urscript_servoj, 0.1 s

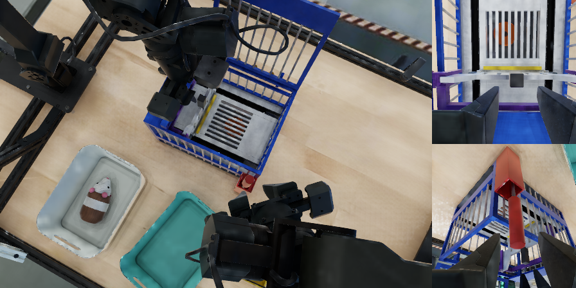R joints 18 109 101 -67 26 -119, -52 -40 203, 36 34 -87, -69 72 0, 29. L joints 15 90 74 -59 3 12, 70 135 167, 1 -26 -97, -100 -3 0, 32. Camera -119 -3 732, 20 10 -97, 45 -89 0
servoj([0.3076, 1.9081, 1.7576, -1.1728, 0.4573, -2.0794]) # right
rq_move(161) # right
servoj([0.2536, 1.5644, 1.2920, -1.0383, 0.0559, 0.2054]) # left
rq_move(153) # left

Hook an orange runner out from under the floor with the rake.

servoj([0.2931, 1.9183, 1.7440, -1.1401, 0.4533, -2.0910]) # right
rq_move(160) # right
rq_move(152) # left
